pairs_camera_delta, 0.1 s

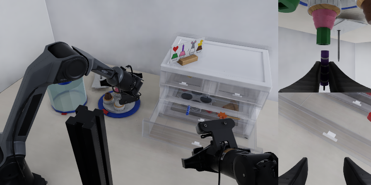R 172 161 615, -13 13 98, 98 -11 15, 46. L -88 -62 956, -30 -18 94, -94 21 -26, 9. Camera 657, 0 -78 -62

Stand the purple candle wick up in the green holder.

R: position x=+0 y=+0 z=+0 grip=+1 | L: position x=+1 y=+3 z=+3 rotation rx=-0.3 ry=+0.4 rz=+0.1 grip=-5
